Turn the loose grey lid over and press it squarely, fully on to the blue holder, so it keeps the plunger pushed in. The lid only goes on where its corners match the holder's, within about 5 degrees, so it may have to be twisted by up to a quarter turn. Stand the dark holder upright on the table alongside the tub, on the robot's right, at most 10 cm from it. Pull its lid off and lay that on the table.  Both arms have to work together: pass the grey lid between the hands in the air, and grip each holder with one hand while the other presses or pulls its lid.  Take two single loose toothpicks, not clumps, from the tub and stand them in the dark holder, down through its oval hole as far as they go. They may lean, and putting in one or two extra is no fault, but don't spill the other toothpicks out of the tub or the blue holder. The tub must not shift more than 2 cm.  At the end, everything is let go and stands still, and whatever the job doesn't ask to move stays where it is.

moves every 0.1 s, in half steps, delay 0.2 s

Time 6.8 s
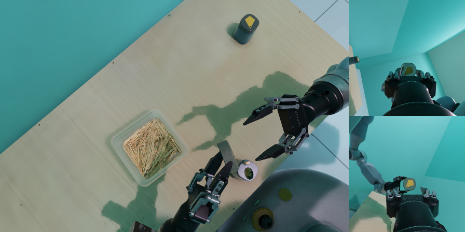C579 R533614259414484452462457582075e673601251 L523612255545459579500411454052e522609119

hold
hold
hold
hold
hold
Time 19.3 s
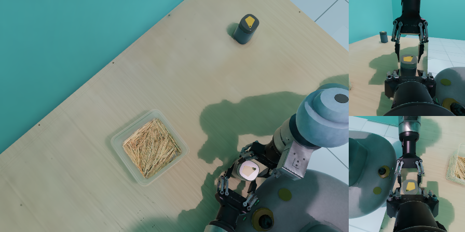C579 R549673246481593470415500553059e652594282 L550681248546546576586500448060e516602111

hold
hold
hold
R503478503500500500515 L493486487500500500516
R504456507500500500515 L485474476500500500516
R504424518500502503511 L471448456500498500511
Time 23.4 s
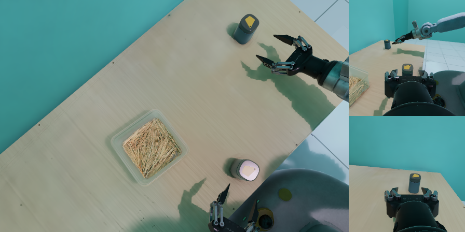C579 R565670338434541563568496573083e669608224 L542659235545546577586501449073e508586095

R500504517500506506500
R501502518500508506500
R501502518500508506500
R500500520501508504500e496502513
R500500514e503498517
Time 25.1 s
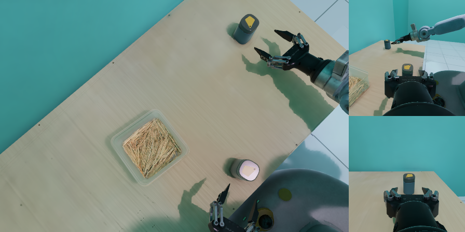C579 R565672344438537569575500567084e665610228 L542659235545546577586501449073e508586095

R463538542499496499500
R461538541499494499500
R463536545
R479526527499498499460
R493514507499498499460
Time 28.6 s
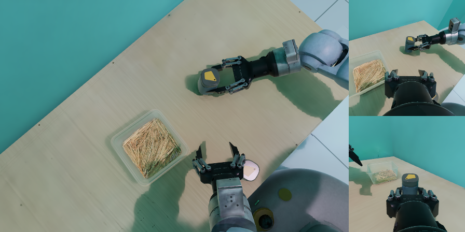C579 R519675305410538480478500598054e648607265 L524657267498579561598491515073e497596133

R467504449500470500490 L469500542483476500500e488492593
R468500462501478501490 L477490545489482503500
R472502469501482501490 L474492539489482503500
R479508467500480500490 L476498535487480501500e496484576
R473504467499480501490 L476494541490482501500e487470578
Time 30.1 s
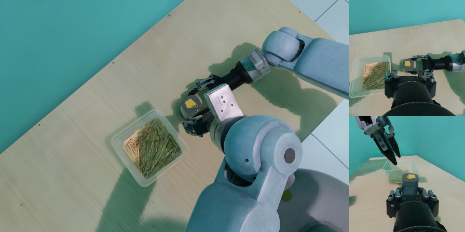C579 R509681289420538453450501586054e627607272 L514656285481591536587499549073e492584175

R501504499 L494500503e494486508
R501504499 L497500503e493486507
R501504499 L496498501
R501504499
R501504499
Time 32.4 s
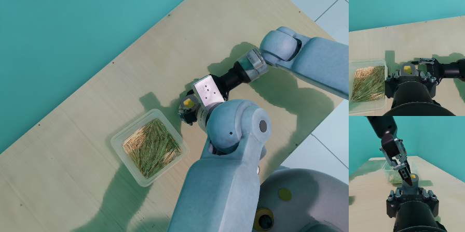C579 R508681290420537453449500586054e625607272 L510672293480591535587500550053e494580184

R503502497 L500502500500500500478
R503502497 L500490500
L500480500
L501460499e480468505
L501444501e474458505
L514450480501506501490
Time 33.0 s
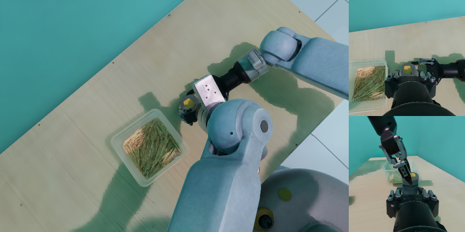C579 R508681289420537453449500586054e625607272 L510669292481592535587499550053e492579183

L534466458501510501490
R501502501500500500514 L547496442500510500490
R501502501500500500505 L553514445500512497490
L547526445499510499490
R503478509500500503513 L537538455500508500490
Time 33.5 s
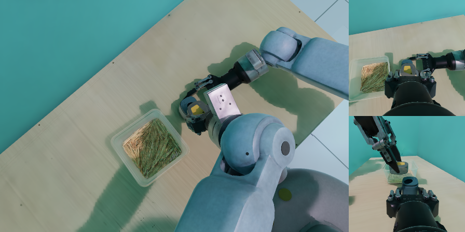C579 R509683289421539453449501586061e626607272 L517663283482591536590500544053e488576179

R510466516500500503514 L534552461500508500490
R515462519500500503511 L531562458499508499490
R507474510 L520538475
R515464513 L517536480499504499490
R530448521 L519544482501504499490
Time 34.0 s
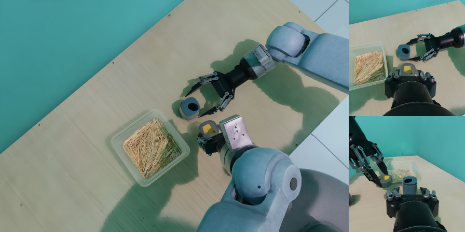C579 R512678291421538452449501586073e631606273 L524674273484592537592501538053e488581173

R536442531 L521558470499504499490
R522454520 L514542475
R518464513 L506526489
R518466513 L503518497
R520468517 L501518499
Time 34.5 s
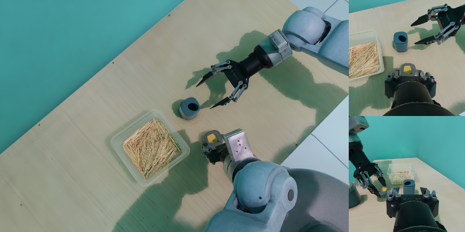C579 R520669295421538452449501586073e639604274 L527683269485591538593500536053e490584171

R514472514 L503514500
R510476510 L503512500500502500490
R507480510 L503510500
R506482509 L504508499
R506482509 L503506500
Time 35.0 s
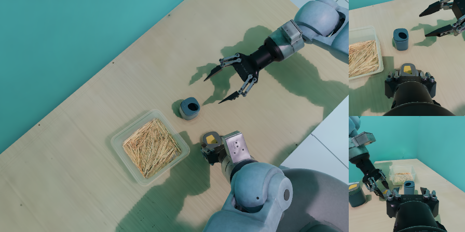C579 R524664298421538452449501586073e644602276 L527687268485591538594501535053e491585171

R506482509e514486511 L504508501
R506482509e515486513 L504508501
R503488506 L506506500
R494488503
R493490501
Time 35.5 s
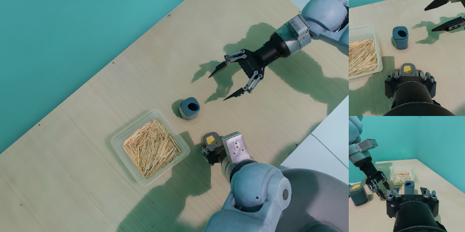C579 R527662300421538452449501586073e647600277 L527688268485591538594501535053e491585171

R494492503
R497494503
R497496503
R499496501
hold
hold
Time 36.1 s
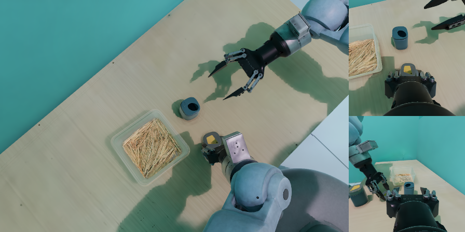C579 R526661300420537452449501586073e647600277 L527688268485591538594500535053e491585171

hold
hold
L500500500500500500514
L500500500500500500505
hold
L497496503
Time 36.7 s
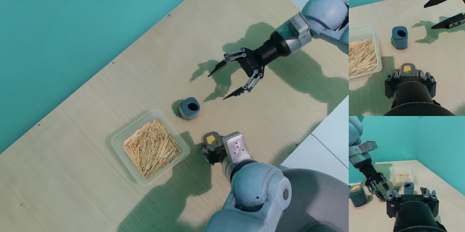C579 R526661300420537452449501586073e647599277 L528689268486592538594500535059e491586171

L497496503
L497496503
L497498503
L500484497500500500517
L501470493500500500517
L504436484501500499512
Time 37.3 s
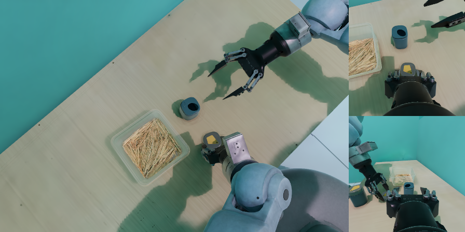C579 R526661300420537452449501586073e647599277 L528688268486592538594500535062e490585170

L509408477
L504394490
L501396504503504500500e477470491
L466432508501514501488e470458481
L442466507500524500488
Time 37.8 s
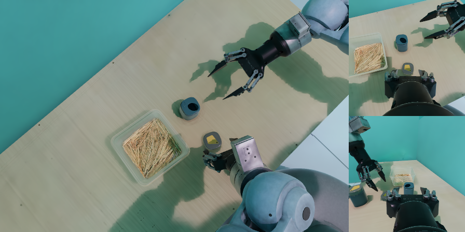C579 R526661300420537452449501586073e647599277 L528667265486591538594500535073e485578166

L435488502500516503491
L435496502500516503484
L436502501500524500486e465426490
L418502499500520503490e465416495
L411500501500522506483
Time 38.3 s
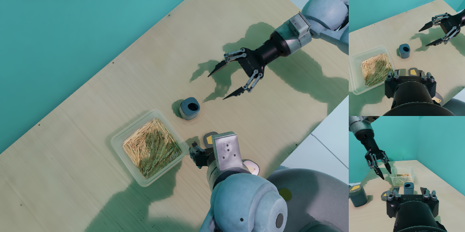C579 R526661300420537452449501586073e647599277 L517663266496591541599498515051e478568161

L419504498497524503485
L417504498497520503490
L419502501500520503484e486434511
L418504499500522503486e489426520
L415502499499522504490
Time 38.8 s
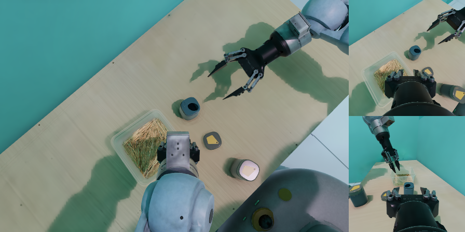C579 R526661300420537452449501586073e647599277 L499663267504591541600498494031e473553160

L419510501499522504486
L426518502500520503488
L439518501499514501492e504476530
L462526498e504486530
L482530498
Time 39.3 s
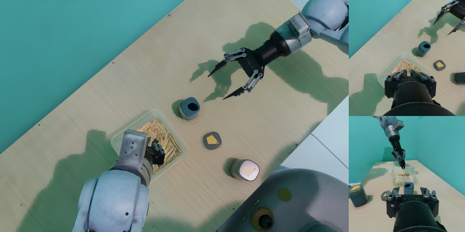C579 R526661300420537452449501586073e647599277 L483666268511591540597499475011e472544165

L496534496
L500530497
L499522499
L497520497
L497518497e504498516
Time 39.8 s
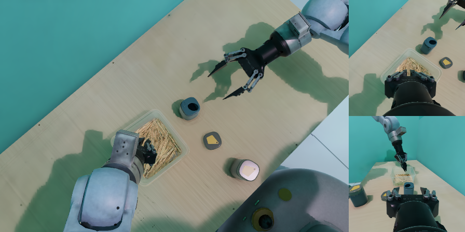C579 R526661300420537452449501586073e647599277 L480672268511591539597500475011e473544169

L499518496500502500500e504498516
L497516497
L494512500
L500508497
L500506497
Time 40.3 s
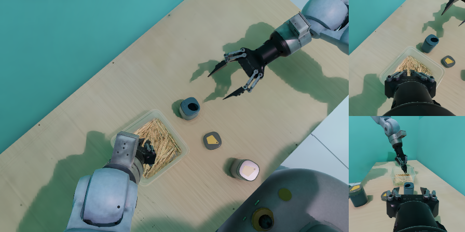C579 R526661300420537452449501586073e647599277 L480675268511591540597500474011e474545171

L500504497
L500504497
hold
hold
hold
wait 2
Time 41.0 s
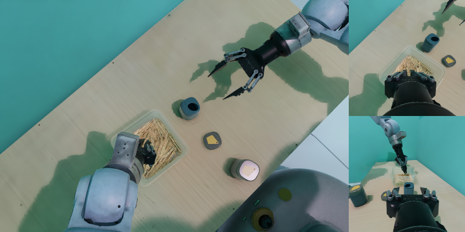C579 R526661300420537452449501586073e647599277 L480676268511591539596500474011e474546172

L501514507
L503526511
L503530511
L500518506
L497512506
L499512507
L501514507
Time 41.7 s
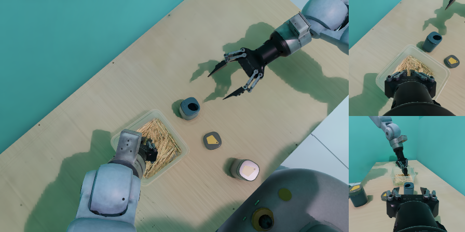C579 R526661300420537452449501586073e647599277 L480681270511591539596500474011e476550175

L501514507
L501510504
L499510501
L499512501
L500508500
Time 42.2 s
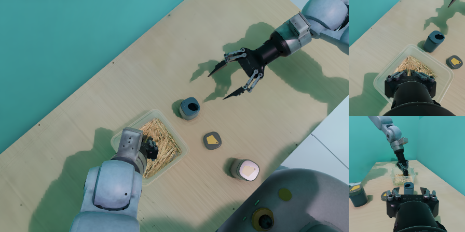C579 R526661300420537452449501586073e647599277 L480684271511591539596500474011e477552176

hold
hold
hold
L500500500500500500489
L500500500500500500489
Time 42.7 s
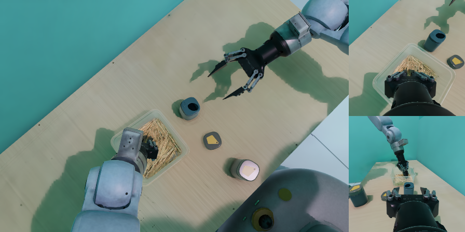C579 R526661300420537452449501586073e647599277 L481685271511591539596500474011e477553177

L500500500500500500495
hold
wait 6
L500470500503500500500
L500438500
L499406504517498497500
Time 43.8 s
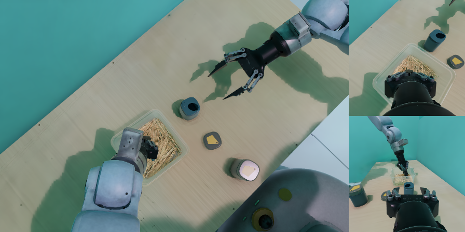C579 R526661300420537452449501586073e647599277 L481684271511591540596500473000e476551174

L501390510528496495500
L521408510530496490500
L544424527531498492500e488506431
L560454536527498493500e496528456
L569478536523496492500
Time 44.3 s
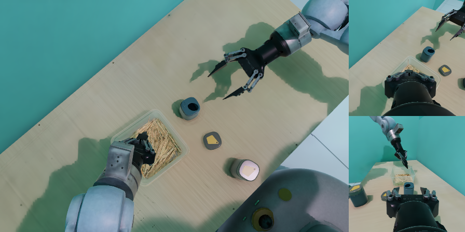C579 R526661300420537452449501586073e647599277 L483661274513580559597502476000e471544162

L569490536518498493500
L565492535517498494500
L566492539518498496500
L566494536517500494500e511548500
L544498522511500494500e509538497
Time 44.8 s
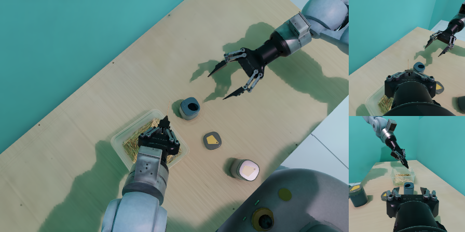C579 R526661300420537452449501586073e647599277 L498657284514567573598502479000e472552158

L532496519510498496500
L528494520510498499500
L534496520509500497500
L527498516506500497500
L518498513507498499500
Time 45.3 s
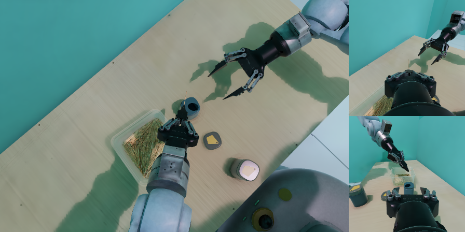C579 R526661300420537452449501586073e647599277 L508656289516560579598501479000e474558159

L513498510506498500500
L514500506504500499500
L515496510
L514498509504498499500
L513498510e506518497
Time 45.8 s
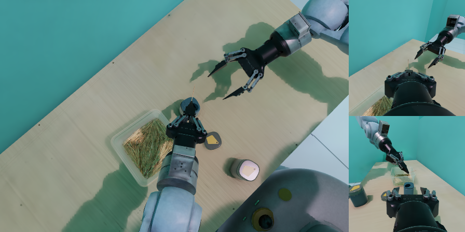C579 R526661300420537452449501586073e647599277 L511656291516556581598501480000e475561161

L508500503508524537500
L503500503513548574500
L499498501516556585500
L499498501516558585500e497458537
L494500500515556586500e500462534
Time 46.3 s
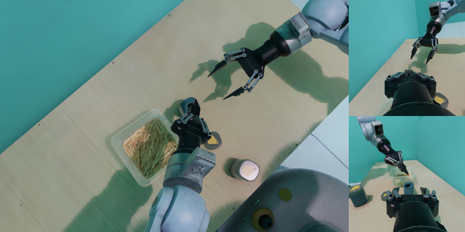C579 R526661300420537452449501586073e647599277 L514656293516554583579542457000e475557166

L492500500515554586500
L496498501516556588500
L496500501516556588500
L497500500515558586500
L496498499515558586500e517460545
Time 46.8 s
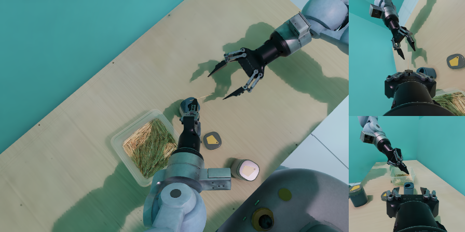C579 R526661300420537452449501586073e647599277 L514656292516555582496584445000e477546178

L492498500518556586500e517466540
L492500500518554586500
L497502500516556588500
L494498500516556588500e536462557
L494500497516558588500e539468554
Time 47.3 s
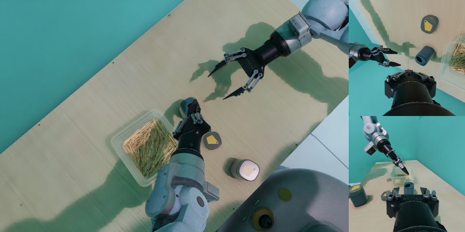C579 R526661300420537452449501586073e647599277 L514656293515554583416551483000e483535192

L493498501516554585500
L497498503508532551500
L494498500503508514500e507492507
L493498499e492502491
hold
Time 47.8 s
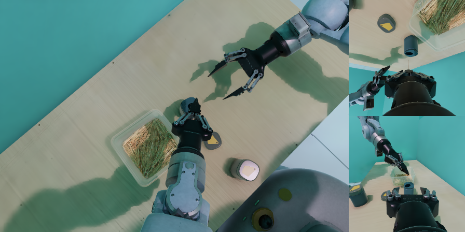C579 R526661300420537452449501586073e647599277 L513656292515554583402499519000e493528205

hold
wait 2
L508506500501502507500
L517512500504502516500
L527516499504504518500e496526496
L528516497504504516500e492530491
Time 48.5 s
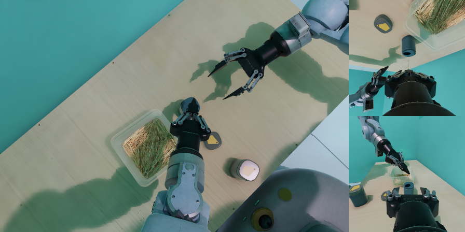C579 R526661300420537452449501586073e647599277 L513657293512554583402492519000e492530205

L511528497503502509500
L500544494
L489552494e478562469
L490550496e471568456
L484534498
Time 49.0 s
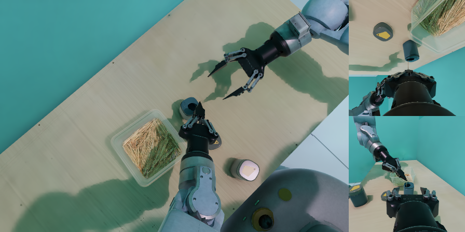C579 R526661300420537452449501586073e647599277 L517665291511554584404484523000e491539203

L493516501
L497502503e489516480
Le487512481
L496498501501498499516
L499500501501498499516
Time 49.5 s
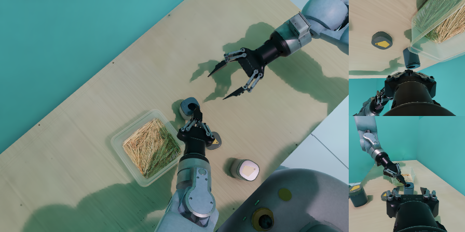C579 R526661300420537452449501586073e647599277 L515670291510553584403485521000e487547197

L499500501500500500513
hold
hold
hold
hold
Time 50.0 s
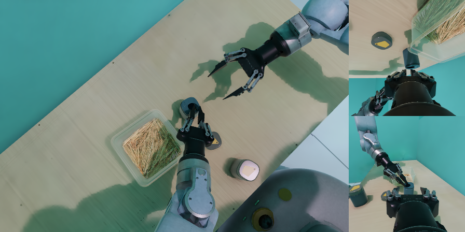C579 R526661300420537452449501586073e647599277 L516670291510553584403485521016e485546194

L497468503500500497500
L494436503499498493500
L487438507496496482500e458470440
L487460507493496473500e454500422
L486482506491470445500
L497492506487448421500
L507500501485444414500
